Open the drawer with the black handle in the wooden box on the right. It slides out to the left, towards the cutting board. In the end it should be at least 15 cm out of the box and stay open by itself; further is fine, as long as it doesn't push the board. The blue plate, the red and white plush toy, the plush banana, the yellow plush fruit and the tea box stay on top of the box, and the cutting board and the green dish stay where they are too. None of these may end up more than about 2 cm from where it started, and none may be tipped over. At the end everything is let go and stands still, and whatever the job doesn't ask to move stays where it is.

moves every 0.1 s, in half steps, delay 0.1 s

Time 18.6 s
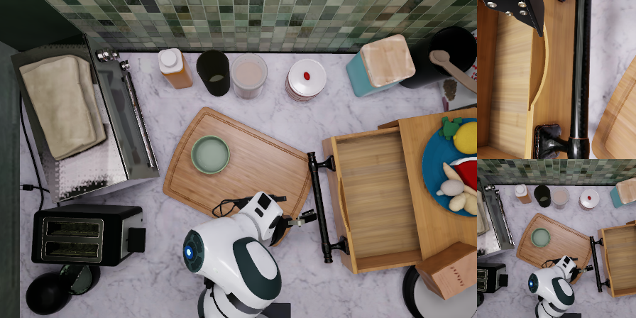C587 R536696223564576510576436512087e507570128

hold
hold
hold
hold
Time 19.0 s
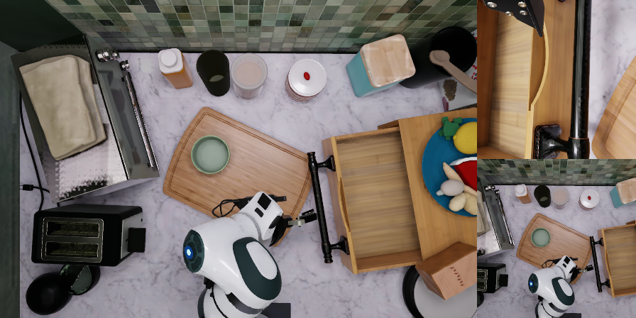C587 R536696223564576510576436512087e507570128

done
